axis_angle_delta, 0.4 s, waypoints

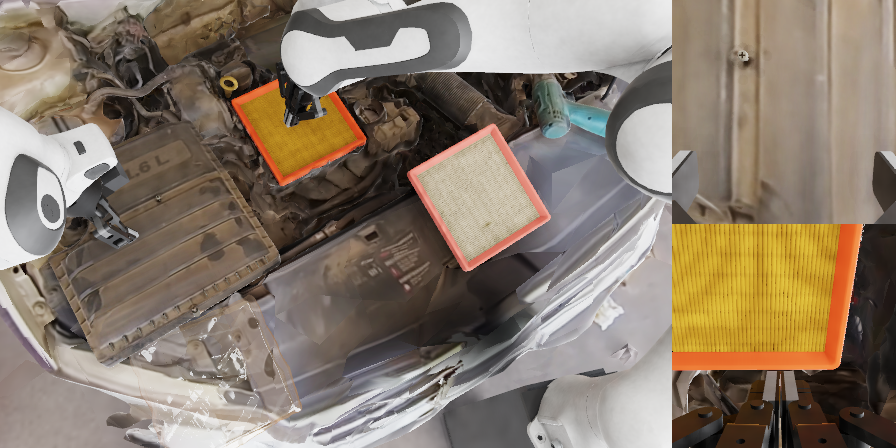R 576 -16 155, -5 30 -95, -93 -36 -6, 1. L 451 290 148, 11 -15 -98, -93 -36 -5, 85. Camera 39 16 896, 39 -8 -92, -20 -98 0

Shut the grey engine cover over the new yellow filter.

right position: -5.2 7.7 -1.1; rotation: -0.78 0.59 0.22 4.1; gripper: 0.0
left position: -8.8 12.1 0.1; rotation: 0.01 0.97 0.26 3.4
